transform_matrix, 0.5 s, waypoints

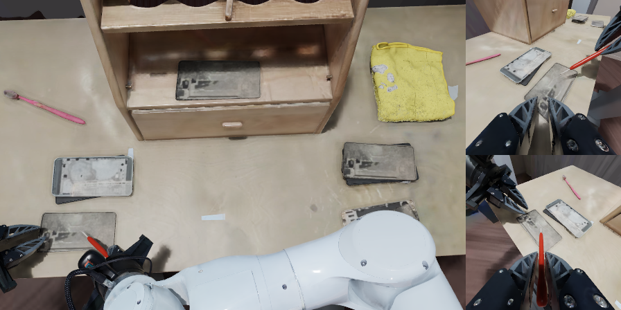R 281 221 76, 39 49 -78, 78 -62 0, 11. L 328 371 36, 42 -61 -67, -83 -56 -1, 19. Camera 234 8 835, 30 -3 -96, -4 -100 2
right matrix: 0.489 0.781 0.388 0.281 0.609 -0.624 0.490 0.221 0.625 -0.004 -0.781 0.076; gripper: 0.011
left matrix: 0.374 -0.826 0.421 0.328 -0.555 -0.563 -0.612 0.371 0.743 -0.005 -0.669 0.036; gripper: 0.019

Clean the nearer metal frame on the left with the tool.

right matrix: 0.500 0.782 0.371 0.279 0.624 -0.623 0.472 0.232 0.600 -0.004 -0.800 0.081; gripper: 0.000
left matrix: 0.383 -0.825 0.416 0.328 -0.555 -0.565 -0.611 0.371 0.739 0.003 -0.674 0.036
